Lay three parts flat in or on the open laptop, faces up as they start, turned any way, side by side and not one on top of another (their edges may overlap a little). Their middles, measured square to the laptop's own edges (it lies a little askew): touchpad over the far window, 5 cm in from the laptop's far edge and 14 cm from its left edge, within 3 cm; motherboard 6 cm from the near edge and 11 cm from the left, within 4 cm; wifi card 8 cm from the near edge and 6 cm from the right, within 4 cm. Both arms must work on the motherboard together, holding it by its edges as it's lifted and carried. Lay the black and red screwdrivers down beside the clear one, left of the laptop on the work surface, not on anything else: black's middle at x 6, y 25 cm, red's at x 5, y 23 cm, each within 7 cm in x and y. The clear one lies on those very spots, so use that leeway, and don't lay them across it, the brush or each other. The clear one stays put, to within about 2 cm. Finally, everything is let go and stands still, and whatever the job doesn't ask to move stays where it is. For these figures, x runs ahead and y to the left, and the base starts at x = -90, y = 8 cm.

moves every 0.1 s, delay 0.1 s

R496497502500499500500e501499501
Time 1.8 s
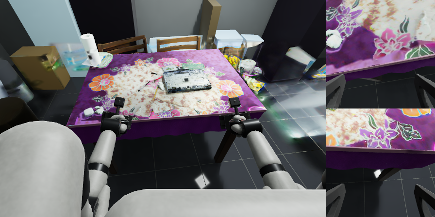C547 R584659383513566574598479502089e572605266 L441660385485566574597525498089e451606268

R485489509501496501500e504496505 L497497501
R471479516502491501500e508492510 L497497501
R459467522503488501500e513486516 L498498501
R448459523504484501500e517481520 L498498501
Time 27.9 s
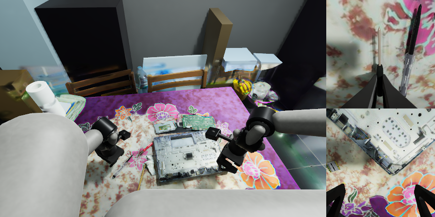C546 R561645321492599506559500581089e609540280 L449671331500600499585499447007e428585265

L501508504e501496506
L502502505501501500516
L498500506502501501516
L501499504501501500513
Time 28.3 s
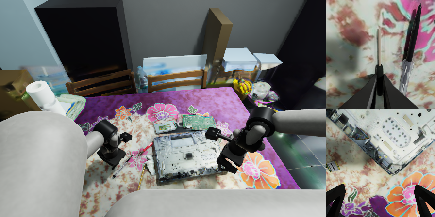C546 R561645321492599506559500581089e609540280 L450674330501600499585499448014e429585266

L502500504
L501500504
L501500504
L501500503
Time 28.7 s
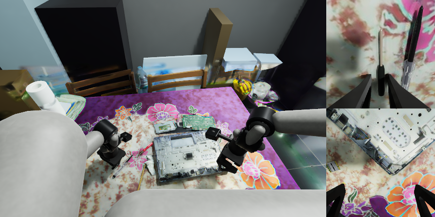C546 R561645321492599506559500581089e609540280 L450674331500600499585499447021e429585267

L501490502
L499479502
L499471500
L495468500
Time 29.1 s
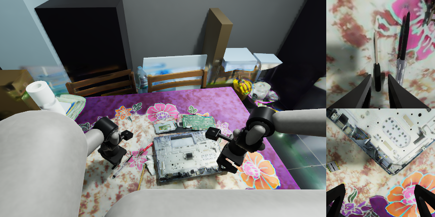C546 R561645321492599506559500581089e609540280 L451670331501600500584499446021e428584267

L496480500
L497493499
L498500498
L497500498
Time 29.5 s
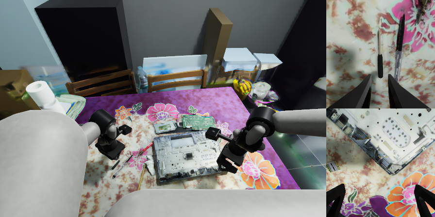C546 R561645321492599506559500581089e609540280 L451663332501600500584499446021e426582266

L497500498
L498500498
L498500498
hold
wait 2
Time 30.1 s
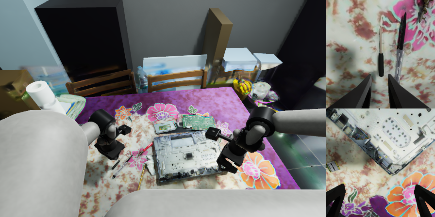C546 R561645321492599506559500581089e609540280 L450662332501600500584500446021e426582266

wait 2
L513500508502502499500
L525501516504504497500
L531501518504505496500
L533498523506505496522
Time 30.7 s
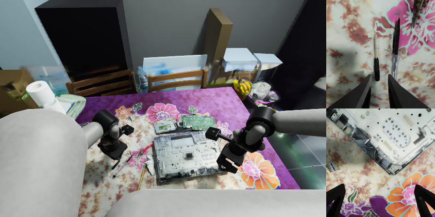C546 R561645321492599506559500580089e609540280 L455663334502600501583499445021e427583268

L533498525506505496522
L533499522506505496513
L533498522506505496500e511498517
L532498522506505496500e511496518
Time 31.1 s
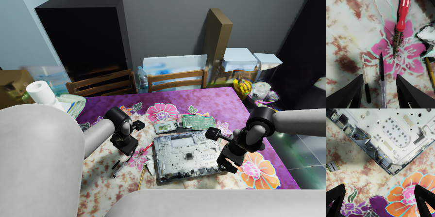C546 R561645321492599506559500581089e609540280 L465664341506600507580499440042e432584272

L531497521505505496500
L520496516504503498500
L517498512503503498500
L516499512503503498500
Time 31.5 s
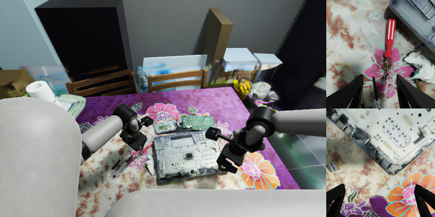C546 R561645321492599506559500580089e609540280 L474663346510599511577499437042e435584277

L518499512503503498500
L518498511503503498500
L515498509502503498500
L513498507502503498500
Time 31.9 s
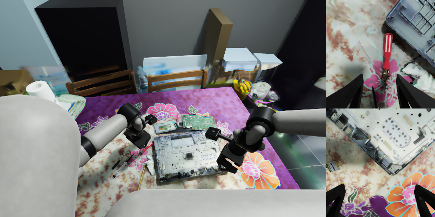C546 R561645321492599506559500581089e609540280 L478663349511598513576500435042e438584279

L512498507502502498500
L513499507502502498500
L513499507502502498500e503496507
L511498506502502498500e502495507
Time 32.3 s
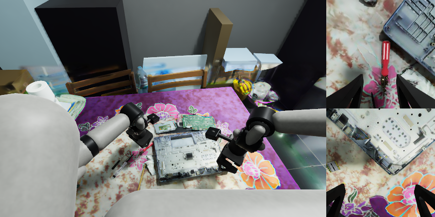C546 R561645321492599506559500580089e609540280 L481664351512598514575500434042e439584280

L507497505
L504498504
L505499502
L505499502
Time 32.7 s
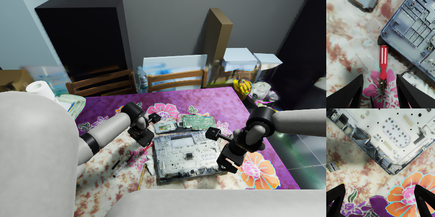C546 R561645321492599506559500581089e609540280 L482663352513598515574500433042e439583281

L505499502
L504499501
L503499501
L502499501
hold
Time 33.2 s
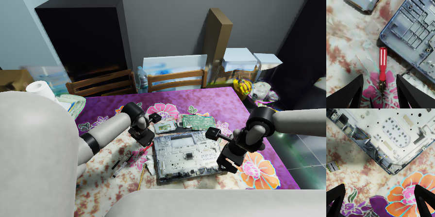C546 R561645321492599506559500581089e609540280 L483663352514598516574500433042e439583281

hold
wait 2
L503514500499501500494
L505527500499501500494
L504526498
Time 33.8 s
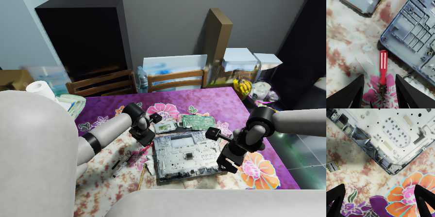C546 R561645321492599506559500581089e609540280 L483666353514598516574501432038e440583282

L503518498
L501512498
L500509498
L501506497
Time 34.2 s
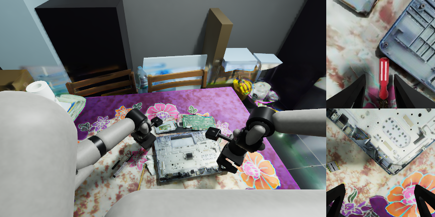C546 R561645321492599506559500581089e609540280 L484672354514598516574501432036e443585283

L501506497
L500505497499501500464
L500504497499501500464
L500502498500500500479
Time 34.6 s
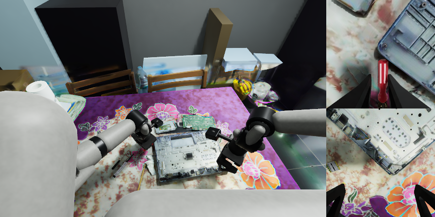C546 R561645321492599506559500581089e609540280 L484673353514598516573501432014e444585283

L499502498500500500494
L499502498
L498502498
L498501499
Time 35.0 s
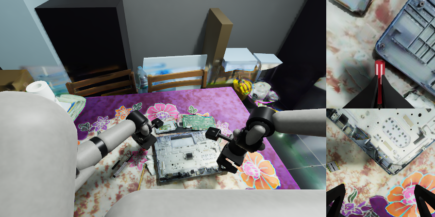C546 R561645321492599506559500580089e609540280 L484673353514598516573501432004e444585283

L499495499
L500489499
L499475500
L496466500
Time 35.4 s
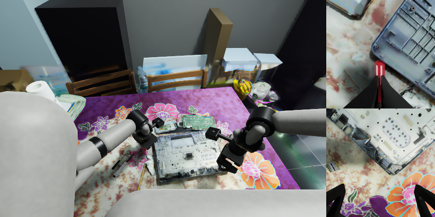C546 R561645321492599506559500581089e609540280 L486671352515598515572500431006e443585283

L496475502500499500493
L495488505501499501492
L494498501500499502492
L495499500500499502492
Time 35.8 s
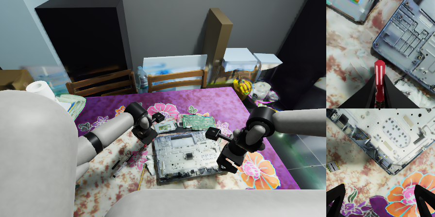C546 R561645321492599506559500580089e609540280 L486663353516597516572499431010e441583282

L496499500
L496500500
L497500500
L498499500
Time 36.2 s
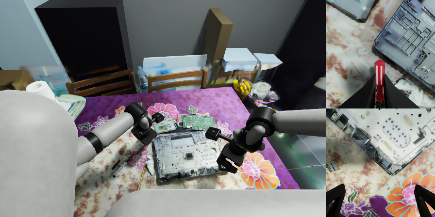C546 R561645321492599506559500580089e609540280 L486663353515598516573500431010e440583282

hold
hold
hold
hold
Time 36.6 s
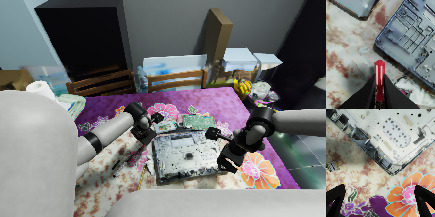C546 R561645321492599506559500580089e609540280 L485663353514598516573500432010e440583282

R498502497500494500500 L491502488500498500492
R496504494499488500500 L483504476500496499492
R495504492499486501500 L477509469499495500492
R492503494500486502500 L476512466498495501492
R491503494501486502500 L479509467499495500492
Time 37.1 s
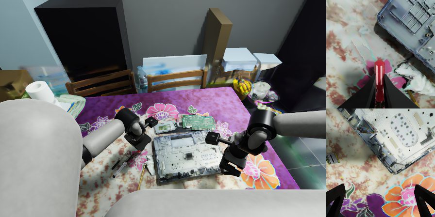C546 R561647319492600504548501588089e609539280 L478664345514598517577500436010e434585274

R492504493500486501500 L480507469499495500492
R490504492500483501500 L480513469499495500492
R489505492500480502500 L482516470499496500492
R490506490500479502463 L490517480e493500486
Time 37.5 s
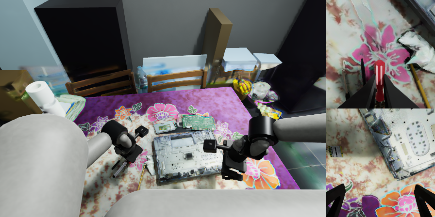C546 R559649315490599502527501596089e608537280 L470667334512598517581500442010e429587264

R492506490500479501463 L498516492
R493506491500480501477 L502510502
R492506492500480501500 L504506504
R492506491499479501500 L505503504502500499516
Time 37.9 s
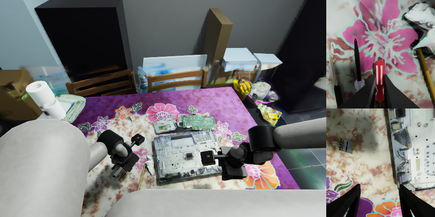C546 R556651311488599498499501600050e607535281 L467673329511598516582500443010e427587260

R492506490499479501500 L505502502501500499516
R493506491500479501500 L505491502501501499514
R493507490500479501500 L504481501
R493507490500479501500 L504472501
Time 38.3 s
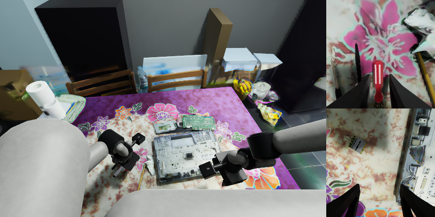C546 R554654306488599494471502596051e604534283 L468671330512598517582500443024e428587261

R492506490499479501500 L498470501
R493506490499479501500 L500483499
R493507490500478501500 L500496498
R494507489500478501500 L500502497
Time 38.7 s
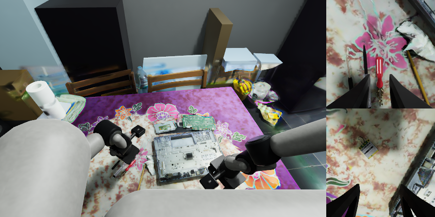C546 R551657302488599490445502583051e601534286 L468661332512597519582501443024e425584260

R494507489499479500500 L500502497
R493507490499479500500 L501501498
R493507490500479501500e496508504 L501502498
R495504493500487501500e502508499 L501501498
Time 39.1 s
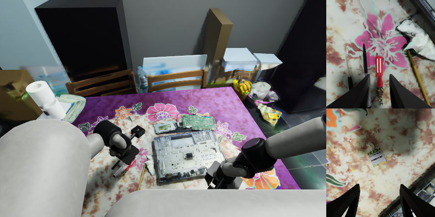C546 R549659298491599487423501564051e598535289 L468661332512598518582500443024e425584260

R496505491499489500500
R497505491499487500500
R496504492499487501500
R498503494499492500500e502506499
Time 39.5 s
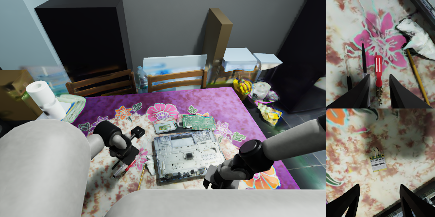C546 R547661296492599486413500550051e598537289 L468662331512598518582500443024e425585260

R498503495499492500500e503507498
R497504493499491500500
R497505491499489500500
R497504493500489500500
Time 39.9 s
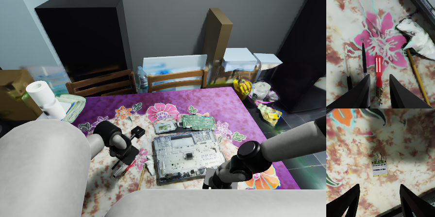C546 R547662294494599485408500539051e598538290 L468662331512598518582500443024e425585260

R498503494499493500500
R499501497e503504498
Re504503497
hold
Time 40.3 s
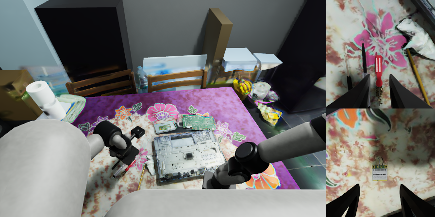C546 R546663293495599484405501532051e597539290 L468662331512598518582500443024e425585260

R501501497
R500500497
hold
hold
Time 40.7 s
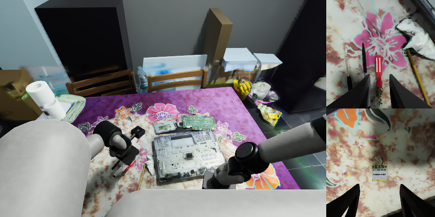C546 R546663293495599483405501532051e597540290 L468662331512598518582500443024e425585260

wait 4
R500515500
R501530500
R501525500
R494514500
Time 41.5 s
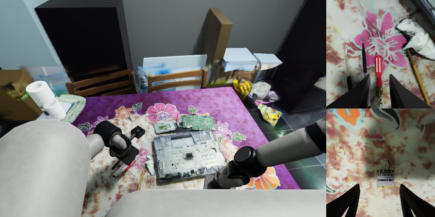C546 R548670291497598482405503532051e596545291 L468662331512598518582500443024e425585260

R493510503
R495510505e500511499
R496508501e502510497
R498505501
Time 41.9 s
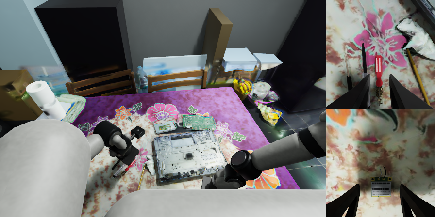C546 R546673292495598483405501531051e595549291 L468662331512598518582500443024e425585260

R504505500
R504503501501500500462
R503502501501500500462
R503502502500501500476
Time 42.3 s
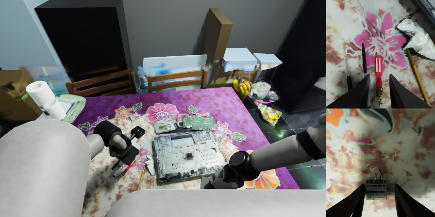C546 R545674292494598483405500531032e596551290 L468662331512598518582500443024e425585260

R503502502500501499489
R503502501500501499489
R503502501500501499489
R502496501
